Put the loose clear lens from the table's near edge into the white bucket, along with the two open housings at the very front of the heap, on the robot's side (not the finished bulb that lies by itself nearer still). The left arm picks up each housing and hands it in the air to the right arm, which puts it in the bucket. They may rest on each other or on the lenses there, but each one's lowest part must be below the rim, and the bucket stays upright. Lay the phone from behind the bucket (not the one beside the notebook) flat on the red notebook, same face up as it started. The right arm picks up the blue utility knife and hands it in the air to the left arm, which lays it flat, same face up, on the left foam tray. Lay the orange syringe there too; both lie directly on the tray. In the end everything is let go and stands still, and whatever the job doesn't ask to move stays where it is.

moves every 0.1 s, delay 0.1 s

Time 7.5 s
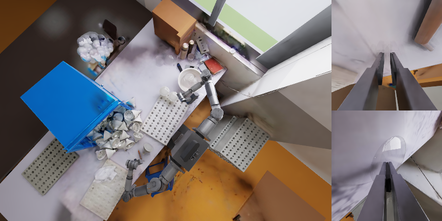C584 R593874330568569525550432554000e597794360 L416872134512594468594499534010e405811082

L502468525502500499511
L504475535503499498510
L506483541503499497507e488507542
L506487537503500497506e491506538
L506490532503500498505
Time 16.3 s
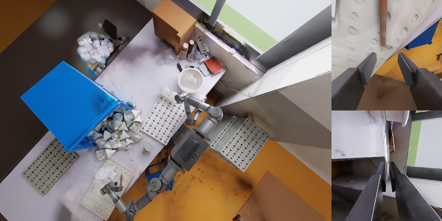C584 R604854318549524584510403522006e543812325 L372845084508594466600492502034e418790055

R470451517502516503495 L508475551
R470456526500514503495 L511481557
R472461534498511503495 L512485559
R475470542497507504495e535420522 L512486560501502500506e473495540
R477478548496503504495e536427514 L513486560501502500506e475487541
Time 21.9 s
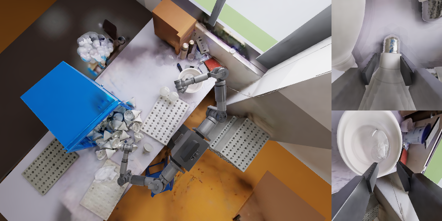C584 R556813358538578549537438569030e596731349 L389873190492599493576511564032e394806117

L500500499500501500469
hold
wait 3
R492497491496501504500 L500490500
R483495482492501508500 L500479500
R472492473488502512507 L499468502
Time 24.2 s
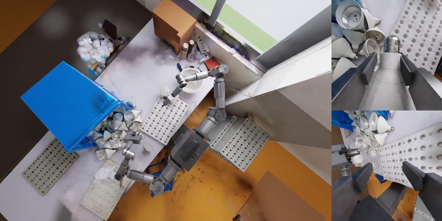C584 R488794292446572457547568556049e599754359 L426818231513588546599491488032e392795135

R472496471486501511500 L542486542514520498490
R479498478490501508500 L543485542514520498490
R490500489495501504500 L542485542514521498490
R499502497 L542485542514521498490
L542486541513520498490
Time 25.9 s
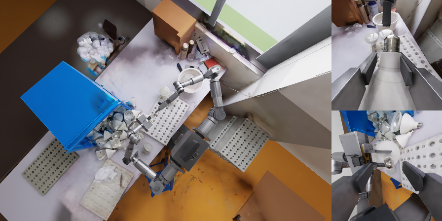C584 R473794278430550449534586538049e593765360 L465803271556559558567509426032e404804165

R489514484
R491511488
R490508491
R490507491
R494504495500500500460
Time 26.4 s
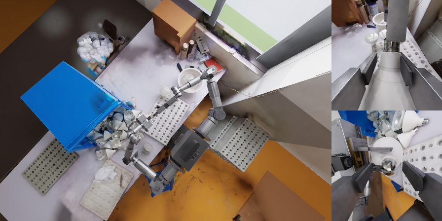C584 R468800272428549450533587538049e586765359 L465803271556559558567509426032e404804165

R499502498500499500460
R500501500500500500471
R500500500500500500479
R500500500500500500479
R500500500500500500479
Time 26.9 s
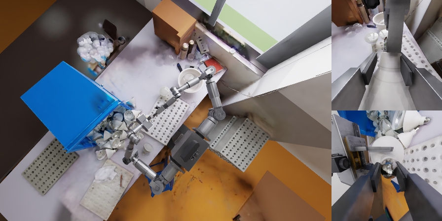C584 R467801271428549450532587538022e584766358 L465803271556559558567509426032e404804165

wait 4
L500500500500500500539
L500500500500500500539
L500500500500500500527
hold
hold
hold
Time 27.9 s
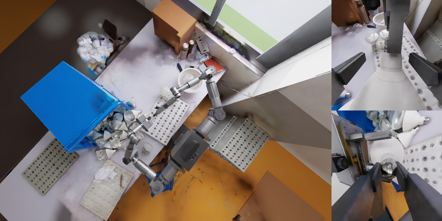C584 R467802271429549450533586538022e584766358 L465803271556559558567509426070e404804164

hold
L493493492
L485485485
L475477476
L468472469
R509498510502500498490 L463484462497497502500
R519495521504500495490 L462497457494494504500
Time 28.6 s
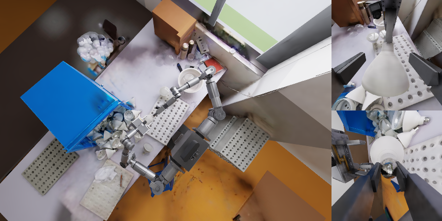C584 R468802271429550450533586539022e586765358 L454794259556560557567508426070e399801156

R529491534507500493490 L464512456493493505494
R536489542509500492490 L466523456492492505494
R540489546510501491490 L467527455491492505494
R542490547511501490490 L467528455490492505495
R543493546512500488490 L468527456490492505494
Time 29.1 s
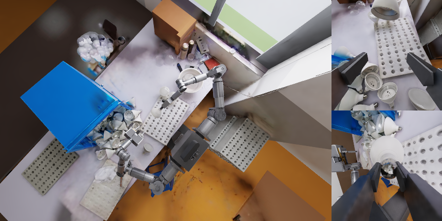C584 R487799290440568458546572552022e601758360 L436803235543573553576504435063e393800136

R543495545513500487490 L468527456491492505495
R544496544514501488490 L468528456491492505494
R544497543514500488490e517491497 L469529455491492505495
R545497543514500487490e513493497 L469528455491491505494
R544498542513500487490 L469528455490491505495
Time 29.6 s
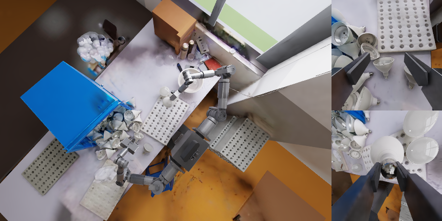C584 R512799313462590478561542567022e612750358 L420818211528585545584501446053e392802116

R544499543514500486490 L469529455490492504495e507508467
R545502543515500485490 L469529455490492504495e508509468
R543506541516499484490 L478537468492493504495
R542509541518499483490 L485545479494495503500
R538514537518499482490 L496541492496498501500
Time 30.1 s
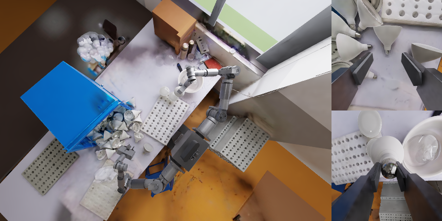C584 R537801337490599506567502574022e616745356 L405835191514593533591501458046e395805100

R533518533518500481490e484498500 L503533503
R530526531517499482490e483504503 L504518504
R528533529515498484490 L503506500
R520533519508499491490
R511531509501500497490
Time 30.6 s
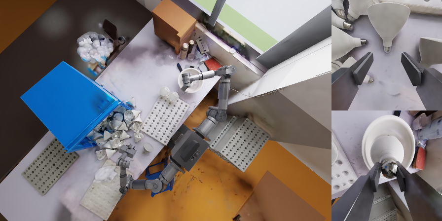C584 R552811354518592535561461569022e611744356 L405846191513594531591500459045e398810097

R506518505
R503505501
hold
hold
R500511500 L501511502503501499500
R500523500 L502521505505501497500
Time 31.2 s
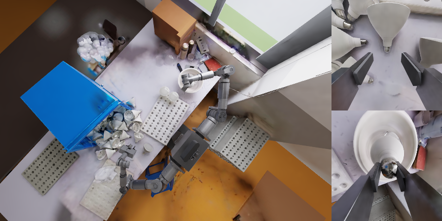C584 R555820357521591536559459569022e612748357 L405847192514594532591501459045e398811097

R501533500 L504532506504500497500
R501538499 L506539509504501498500
R502537499 L508539510
R502534499 L508536510
R502527499 L508527509
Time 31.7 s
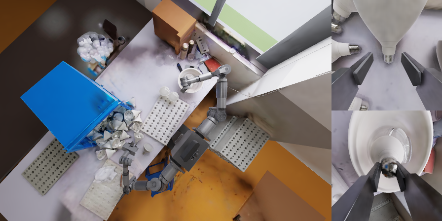C584 R555837357521591536560459569022e611754359 L407863197517591539590502457045e403819093

R502522499 L507521507
R501512499 L504516506
R501503499 L504514505
L502508503500500499460e504508504
L501502500500500499460e503506502
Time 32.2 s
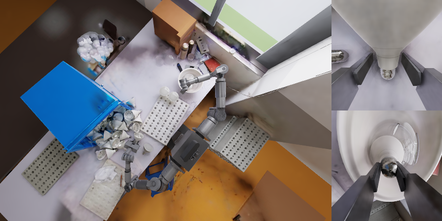C584 R556845357521591536559459569022e609758360 L410872201517591538590501457039e405823095

L501500501500500500469
L501500500500500500469
L500500500500500500469
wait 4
R500501500
R500502500
R500503500
R500503500
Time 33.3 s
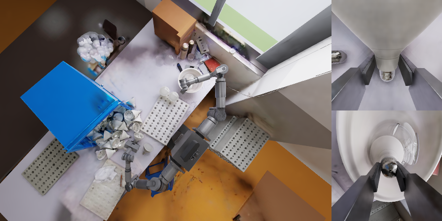C584 R556845357521591536560459569022e609758360 L410873201518591538590501457032e406825096

R500502500
R500502500
R500502500
R500502500
R500503500
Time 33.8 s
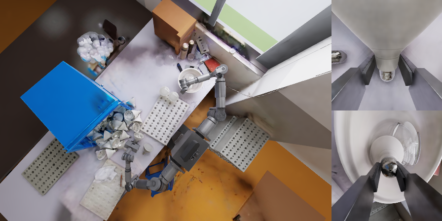C584 R556846357521591536559458569022e609758360 L410873201518591538590501457032e406825096

R500503500
R501503500
hold
R500502500
R500502500
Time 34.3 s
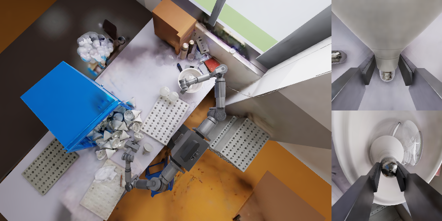C584 R556847357521591536559458569022e609759360 L410873201518591538590501457032e406825096

R500502500
R500503500
R500503500
hold
R500502500
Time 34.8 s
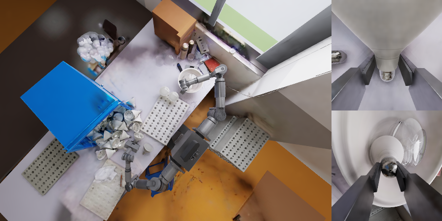C584 R556848357521591536559458569022e609759361 L410873201518591538590501457032e406825096

R500503500
R500500500
R500500500
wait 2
R500500500500500500527 L495492495
R500500500500500500527 L491484489
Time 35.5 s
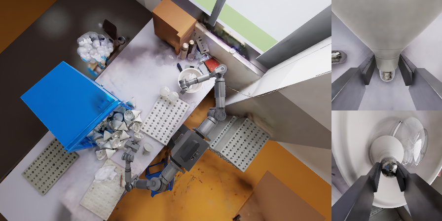C584 R556849357521591536559458569027e608759361 L410872201518591538590500457032e405824096

R497489495500500500516 L491472491
R494477491 L493464494
R490465487 L496455501500497500490
R489457484 L500449504498494499490
R482453479498499503500 L504444510496488496490
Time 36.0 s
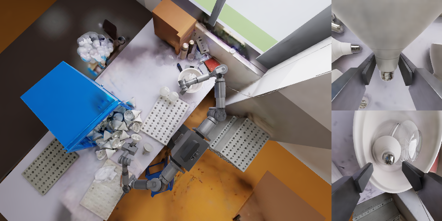C584 R554838352522591535559458569048e606755360 L407856197518591536592497461032e401817097

R475452475496500506500 L507440515494482494490
R467459470491500511500 L512448521493480494490
R460467465486500514500 L514458525493479493490
R459471464485501516500 L518471526492480492490
R459472463484501516500 L519480528492480492490
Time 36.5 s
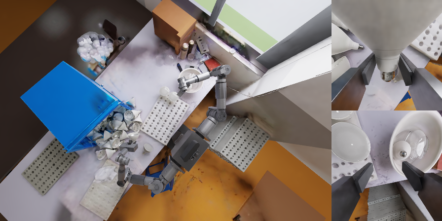C584 R538817335506598519564481574048e602748357 L414831205519594530598480499032e393804117

R459474463484500516500e497509503 L521485528491479492490
R458476463483500517500e496513504 L522487528491479492490
R457478462482500517500 L522488528492480493490e503488542
R458480463483501516500 L522488528491479492490e505488540
R458482462483501516500 L523488529491479491490
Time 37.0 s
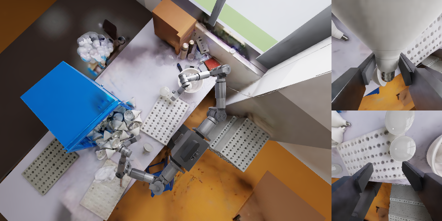C584 R514804314474596488563526573048e601752358 L424824219523595522584469544032e393796138

R457484461482500516500 L522488528491479492490
R457487461482500516500 L522489527491479492490
R457489461482501517500 L521489527491479492490
R459491461482500516500 L521489527491479492490
R460492462483500515500e483539503 L522489528492479492490
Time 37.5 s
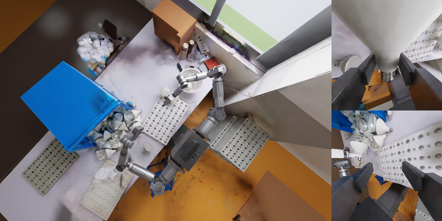C584 R491795295447576461550565557048e598761360 L434819232530594517555468577032e396789154

R468495470486500512500e483534501 L522489528492479492490
R477497475489499509500 L522489527491479491490
R489499488495500504500 L522489527491479491490
R498501496 L522489527491479492490
L522489526491479492490
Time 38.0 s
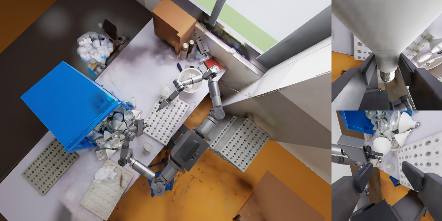C584 R476792281434553447535584541048e592775361 L447813248540590516507480598032e402783168

L522489527491478492490
L521489527491478492490
L522489526491479491490
L521489526491480491490
L520490525492480492490
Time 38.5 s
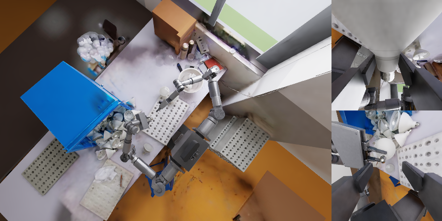C584 R476792281434553447535584541048e592775361 L457808261547586518467498594032e408778178

L517492520494484494490
L513494515495488496490
L507497508497494498490
L502499502
hold
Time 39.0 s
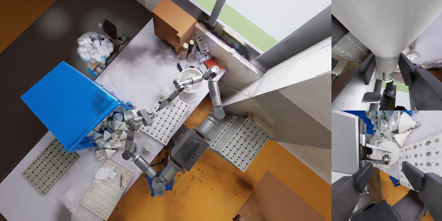C584 R476792281434553447535584541048e591775361 L465804270551583522443513582032e413774183

hold
hold
R494505495501499499500
R488509490501499497500
R484512485502499497500
R482513483502498497500
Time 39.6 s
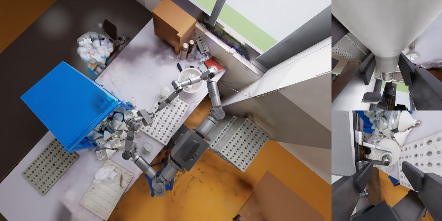C584 R473794278436555447537583542048e587775360 L465804270551583522444513582032e413774183

R486511485
R489509488
R491509490
R492509491
R495505495500500500460
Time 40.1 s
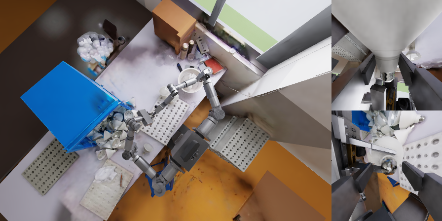C584 R466800272438558447538581544048e577775357 L464804270551583522444513582032e413774183

R499501498500500500460
R501502500501500500472
R500500500500500500479
R500500500500500500479
R500500500500500500479
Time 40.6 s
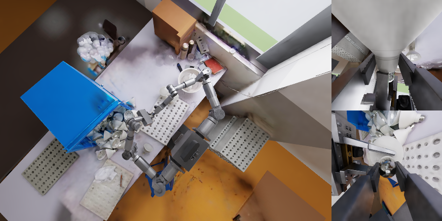C584 R466801272438558448538581544022e576776357 L464804270550584522444513582032e413774183

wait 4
L500500500500500500539
L500500500500500500539
L500500499500500500527
hold
hold
hold
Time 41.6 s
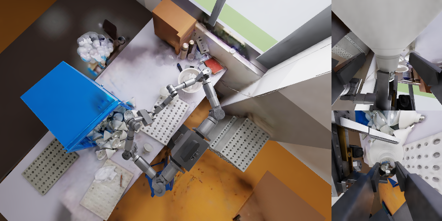C584 R466801272438558448538581544022e576776357 L464804270551583522444513582070e413773183

hold
L493489497
L486477494
L478463492501501501500
L472454489502503501500
R509498510501500499490 L478464489506512503500
R517496519502499498490 L486477490509520506500
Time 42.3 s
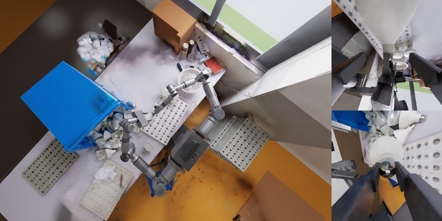C584 R466801272438558448538581544022e576776357 L456791266551584521446512584070e412765182

R527492531504500496490 L493490493509522507500
R535490539504500495490 L498498495510522507500
R538490544505500495490 L500502495509522506500
R540493545506501494490 L500502494509523506500
R541494544506501494490 L500502495509523506500
